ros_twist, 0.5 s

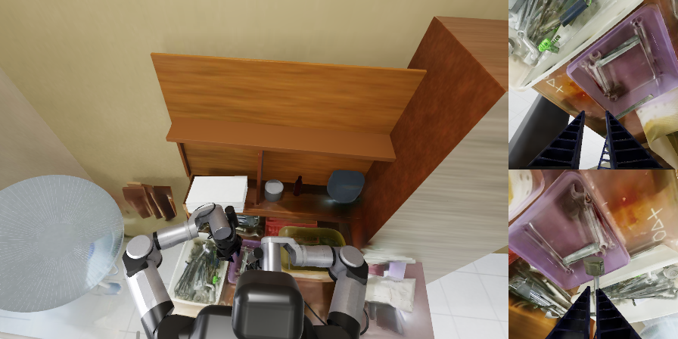R 309 22 192, 13 17 -98, -82 57 -1, 9. L 335 96 204, -10 -16 -98, 77 -64 3, 28. Camera -45 6 1303, 62 3 -78, 6 -100 2

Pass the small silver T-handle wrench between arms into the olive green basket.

right_twist: {linear: {x: 0.050, y: -0.133, z: 0.031}, angular: {x: -0.07, y: 0.03, z: 0.32}}
right_gripper: {position: 0.000}
left_twist: {linear: {x: 0.017, y: 0.119, z: -0.078}, angular: {x: -0.01, y: -0.24, z: -0.44}}
left_gripper: {position: 0.028}
